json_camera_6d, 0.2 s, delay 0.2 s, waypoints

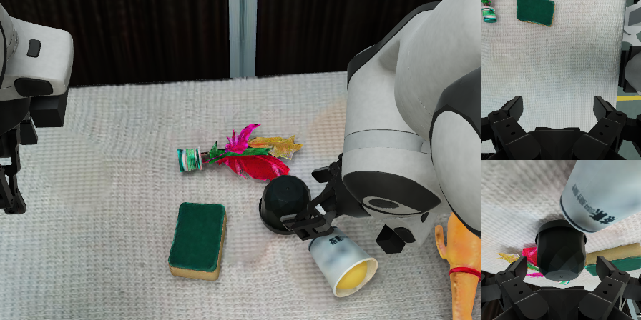R 91 56 1037, -56 15 82, -53 69 -49, 85. L -239 13 785, 1 59 81, 3 81 -59, 85. Camera 955, 0 -57 -82
{"right": {"position": [0.091, 0.056, 1.037], "rotation": [0.640, 0.704, 0.307, -0.528, 0.694, -0.489], "gripper": 0.085}, "left": {"position": [-0.239, 0.013, 0.785], "rotation": [0.999, -0.031, 0.012, 0.032, 0.805, -0.592], "gripper": 0.085}}

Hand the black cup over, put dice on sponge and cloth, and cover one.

{"right": {"position": [0.078, 0.059, 1.058], "rotation": [0.653, 0.696, 0.300, -0.521, 0.700, -0.489], "gripper": 0.085}, "left": {"position": [-0.239, 0.013, 0.785], "rotation": [0.999, -0.031, 0.012, 0.032, 0.805, -0.592], "gripper": 0.085}}
